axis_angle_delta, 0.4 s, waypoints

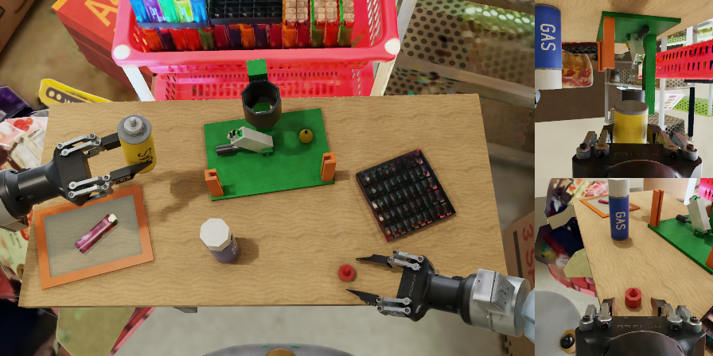R 265 -136 543, 27 78 -57, 94 -33 0, 50. L 423 179 699, 33 -94 -1, 94 33 1, 44. Camera 136 -29 1364, 34 4 -94, -1 -100 -4

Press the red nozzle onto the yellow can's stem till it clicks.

right position: 0.6 1.6 -1.2; rotation: 0.16 0.50 -0.85 0.3; gripper: 5.0
left position: 0.0 0.0 0.0; rotation: 0.54 0.77 0.34 0.1; gripper: 0.0
